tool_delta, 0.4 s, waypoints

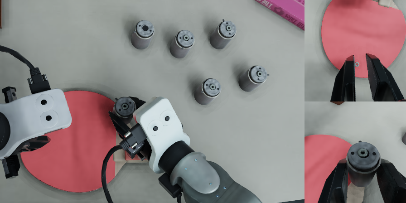R 68 679 163, -59 43 69, 76 1 65, 31. L -41 665 120, 47 87 15, 31 -1 -95, 13. Camera 733, 16 96 25, 99 -16 0

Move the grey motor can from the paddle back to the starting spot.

R503568496465503515497 L471497507500500501501
